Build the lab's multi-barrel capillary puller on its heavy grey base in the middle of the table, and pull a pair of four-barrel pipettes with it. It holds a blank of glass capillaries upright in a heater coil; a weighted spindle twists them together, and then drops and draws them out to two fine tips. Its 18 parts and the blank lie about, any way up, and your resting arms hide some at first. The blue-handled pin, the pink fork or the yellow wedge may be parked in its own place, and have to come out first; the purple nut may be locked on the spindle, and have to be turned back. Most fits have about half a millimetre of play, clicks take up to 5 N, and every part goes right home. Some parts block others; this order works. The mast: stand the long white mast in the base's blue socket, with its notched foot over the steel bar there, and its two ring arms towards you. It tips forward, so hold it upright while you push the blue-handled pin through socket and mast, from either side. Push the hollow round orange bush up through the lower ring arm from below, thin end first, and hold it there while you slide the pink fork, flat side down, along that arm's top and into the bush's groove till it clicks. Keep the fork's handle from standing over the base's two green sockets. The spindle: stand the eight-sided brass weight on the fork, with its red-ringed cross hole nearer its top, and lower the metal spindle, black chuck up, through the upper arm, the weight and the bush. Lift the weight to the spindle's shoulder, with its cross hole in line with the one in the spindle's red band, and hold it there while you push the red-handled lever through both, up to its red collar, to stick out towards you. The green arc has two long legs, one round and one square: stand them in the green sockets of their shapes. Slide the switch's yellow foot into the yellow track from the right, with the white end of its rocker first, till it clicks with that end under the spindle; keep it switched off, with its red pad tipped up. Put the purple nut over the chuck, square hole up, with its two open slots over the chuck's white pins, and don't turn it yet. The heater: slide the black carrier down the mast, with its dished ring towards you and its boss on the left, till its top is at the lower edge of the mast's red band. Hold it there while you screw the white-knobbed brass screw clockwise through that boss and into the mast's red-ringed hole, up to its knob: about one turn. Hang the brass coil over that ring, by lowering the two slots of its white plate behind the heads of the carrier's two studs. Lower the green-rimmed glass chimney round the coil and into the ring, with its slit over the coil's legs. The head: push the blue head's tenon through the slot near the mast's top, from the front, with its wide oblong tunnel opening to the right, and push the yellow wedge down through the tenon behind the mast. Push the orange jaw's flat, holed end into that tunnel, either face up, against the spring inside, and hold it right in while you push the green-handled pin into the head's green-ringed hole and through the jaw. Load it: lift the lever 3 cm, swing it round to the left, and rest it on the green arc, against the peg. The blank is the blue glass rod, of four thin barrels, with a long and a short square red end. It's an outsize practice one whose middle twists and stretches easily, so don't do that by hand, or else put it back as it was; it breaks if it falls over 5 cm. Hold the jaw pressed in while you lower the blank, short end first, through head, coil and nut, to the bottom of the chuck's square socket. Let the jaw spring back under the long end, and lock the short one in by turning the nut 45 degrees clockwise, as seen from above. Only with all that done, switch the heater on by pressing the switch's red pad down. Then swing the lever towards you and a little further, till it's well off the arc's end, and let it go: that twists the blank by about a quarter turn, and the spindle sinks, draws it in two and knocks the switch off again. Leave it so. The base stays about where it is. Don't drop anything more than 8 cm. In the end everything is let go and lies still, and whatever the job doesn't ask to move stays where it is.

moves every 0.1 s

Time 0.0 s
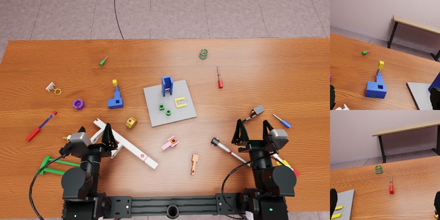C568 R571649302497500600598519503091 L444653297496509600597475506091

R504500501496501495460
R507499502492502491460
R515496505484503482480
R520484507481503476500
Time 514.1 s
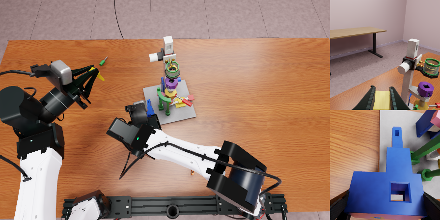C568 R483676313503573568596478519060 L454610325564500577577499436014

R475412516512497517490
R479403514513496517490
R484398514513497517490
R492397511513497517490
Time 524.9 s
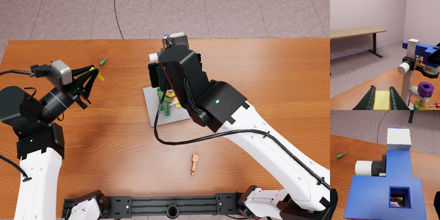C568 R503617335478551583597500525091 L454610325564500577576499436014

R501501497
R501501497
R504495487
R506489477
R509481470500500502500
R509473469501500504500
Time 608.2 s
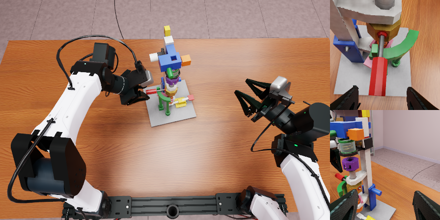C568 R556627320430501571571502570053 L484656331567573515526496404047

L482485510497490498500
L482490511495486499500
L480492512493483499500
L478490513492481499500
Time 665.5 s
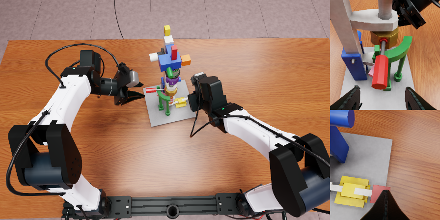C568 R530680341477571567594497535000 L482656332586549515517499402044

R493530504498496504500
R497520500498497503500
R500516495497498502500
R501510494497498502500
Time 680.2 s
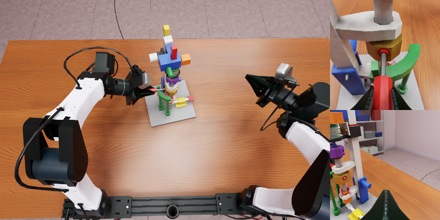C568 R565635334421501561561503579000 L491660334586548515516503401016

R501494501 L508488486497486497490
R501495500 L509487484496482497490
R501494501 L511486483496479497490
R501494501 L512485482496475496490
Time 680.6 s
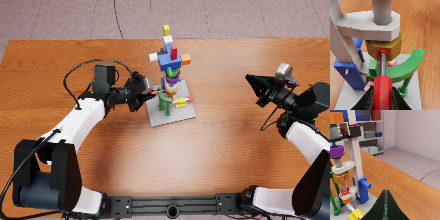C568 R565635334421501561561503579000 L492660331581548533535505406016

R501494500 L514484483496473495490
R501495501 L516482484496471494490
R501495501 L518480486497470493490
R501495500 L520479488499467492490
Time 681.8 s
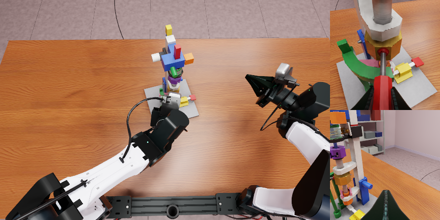C568 R565635334421501561561503579000 L506660320512552584599503485016

R501494501 L509474506508463490490
R501495500 L507474507510465490490
R501495500 L506474508512467490490
R501494501 L505473509513469491490
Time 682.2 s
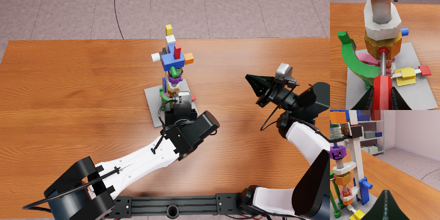C568 R565635334421501561561503579000 L511660319486553583599505514016

R501495501 L504473510514470492490
R501495500 L502473510515474492490
R501495500 L501472511516477491490
R501495501 L498472511516481493490
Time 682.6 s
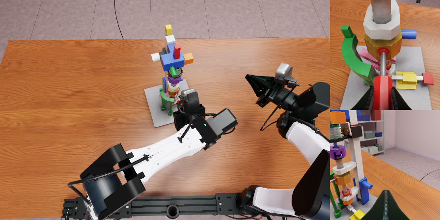C568 R565635334421501561561503579000 L514660320469554578594505534016

R501495501 L496473510516484495490
R500494500 L493473509516488496490
R501495500 L492472509515492498490
R501495501 L491472509514494500490
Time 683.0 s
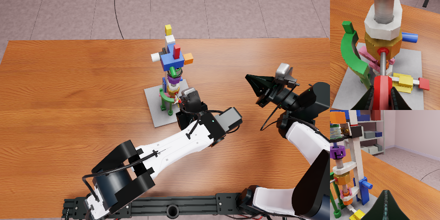C568 R565635334421501561561503579000 L515660320465554577591498542016

R501494500 L490472508513495502490
R501495501 L491472508513496503490
R501495501 L491472508513496503490
R501495501 L490473508513496503490
R501495500 L490473508513496503490
R501495500 L489473507513496504490
R501495501 L489473507513496504490
R500495501 L489473507512496504490
R500495500 L489473508512496504490
R500495500 L489473508513496504490
R500495500 L490473508513496504490
R500495500 L490473507512496504490
R500495500 L490473507512496504490
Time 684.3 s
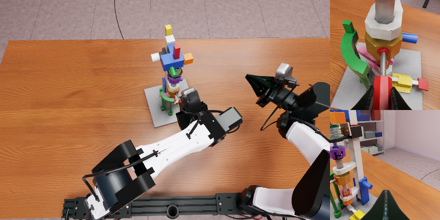C568 R566635334421501562562503579000 L515660320465554577590497543016

R500495500 L490473508513496503490
R500496500 L490472508513496503490
R500497500 L489473507512496504490
L489473507512496504490
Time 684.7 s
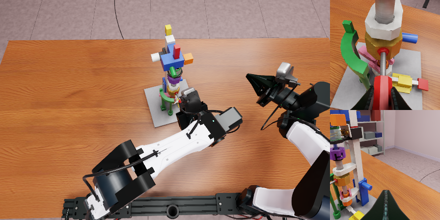C568 R566634334421500562562502579000 L515660320465554577590497543016

L490472508513496504490
L490472508513496504490
L490473508512496503531
L491474508512497503531
L493483505508498503522
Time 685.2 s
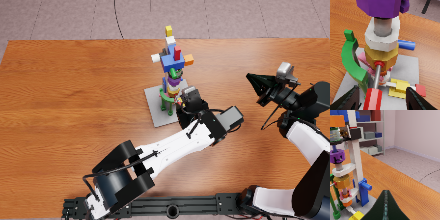C568 R566634334421500562562502579000 L515657321464550579590496544045

L494499499501499503500
L496505497498500502500
L498510496496501501500
L497509497497500501500
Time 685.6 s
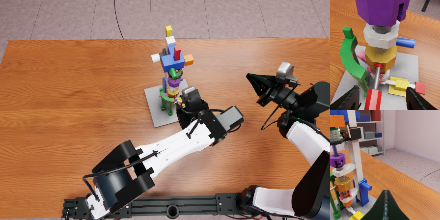C568 R566634334421500562562502579000 L516658321465552578590496543045

L495506497498500503500
L498499492499500503500
L502492486499500502500
L506484480
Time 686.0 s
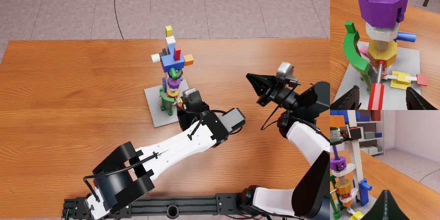C568 R566634334421500562562502579000 L517657318466555576591498542045

L508480477502500500500
L500483481501505498500
L492487486499509497500
L478488487497515499500
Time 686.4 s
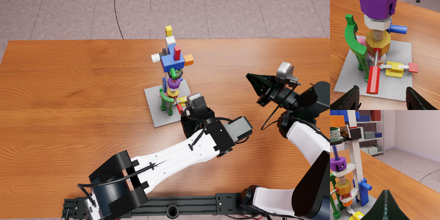C568 R566634334421500562562502579000 L520654312474557578593493537045

L470486486497520502500
L466491486498524506500
L462497487499526509500
L460502487502528512500
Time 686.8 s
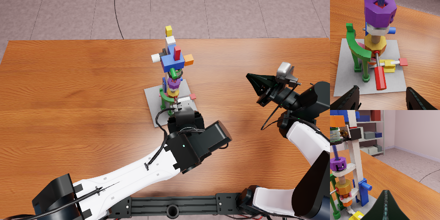C568 R566634334421500562562502579000 L513649308498557582598484513045

L460504486506529514500
L462504485509528515500
L464507485511526517500
L470510488510521516500
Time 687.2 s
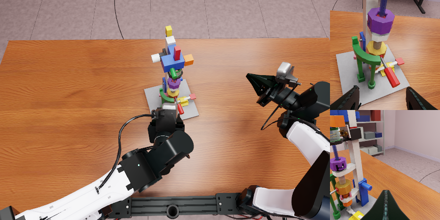C568 R566634334421500562562502579000 L505646304520546587598486484045

L475512490509517516500
L483513494505511513500
L487513496503506511500
L489512498501502507500
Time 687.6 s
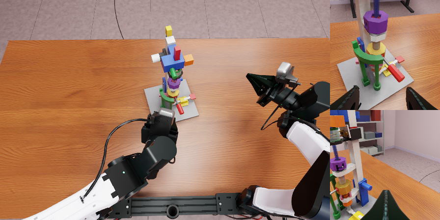C568 R566634334421500561561502579000 L502646303528542586596495471045

L488512499500500506500
L488511500500499504500
L487510500500498504500
L487510500500498503500
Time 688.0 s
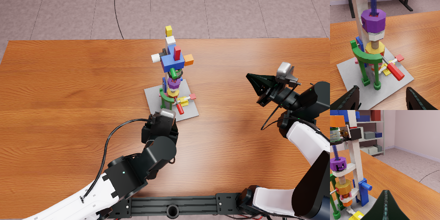C568 R566634334421500561561502579000 L503646302529542586595497470045

L487510500500497503500
L487510500500497503500
L487510500500497503500
L487510500500497503500
L487510500500497503500
L488507501501497503500
L492503501501498502500
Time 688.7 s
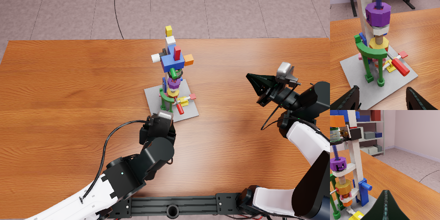C568 R566634334421500561561502579000 L500648302527544586596498471045

L495501502
L496500501
L496501501
L497501501
L497501501
L497501501
L497501501
L497501501
L497501500
L498501500
L498501500
L498501501
R500500500500500500540 L498501501
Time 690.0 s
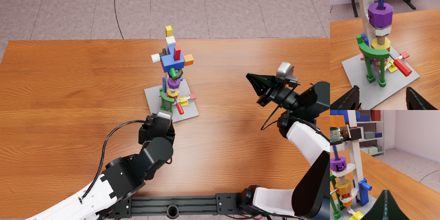C568 R566634334421500561561502579009 L500648302527543586596499471045

R500500500500500500540 L498501500
R500500500501500500540 L498501500
R500500500500500500521 L498501500
R500502500499500500511 L498501500
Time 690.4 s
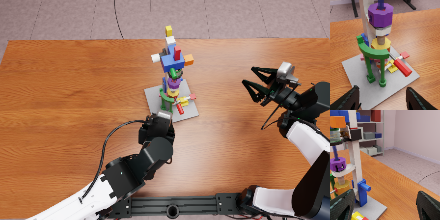C568 R566633334421500561561500579059 L500648302527543586596499471045

R500503500 L498501500
hold
hold
hold
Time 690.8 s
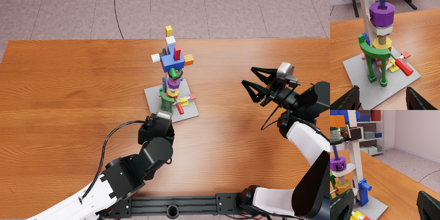C568 R566634334421500561561501579060 L499649302526543586596499472045

hold
hold
hold
hold
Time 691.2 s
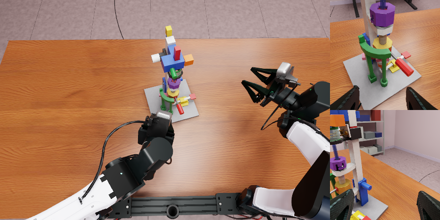C568 R566634334421500561561501579060 L499649302526543587596499472046

hold
hold
hold
hold
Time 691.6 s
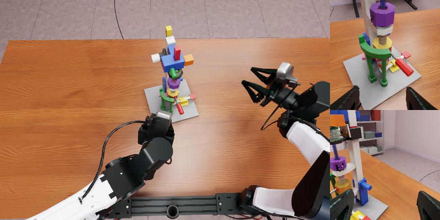C568 R566634334421500561561501579060 L499649302526543587596499472046

hold
hold
hold
hold
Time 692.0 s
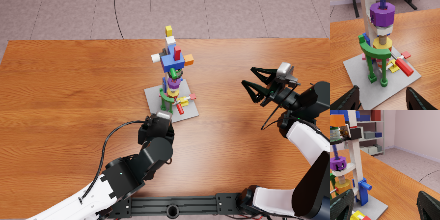C568 R566634334421500561561501579060 L499649302526543587596499472046

hold
hold
hold
hold
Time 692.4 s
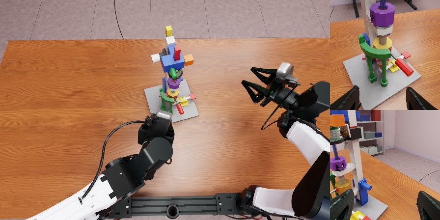C568 R566634334421500561561501579060 L499649302526543587596499472046

done
